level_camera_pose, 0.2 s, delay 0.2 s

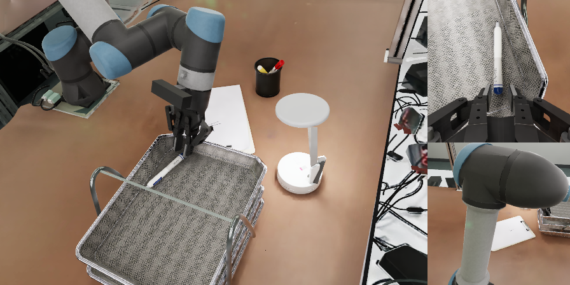R -131 568 501, -30 90 -32, -74 0 68, 25. Camera 729, -8 74 66, 99 10 0
R467642375470590468426500568025

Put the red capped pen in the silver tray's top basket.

R469632379470590469427500569025
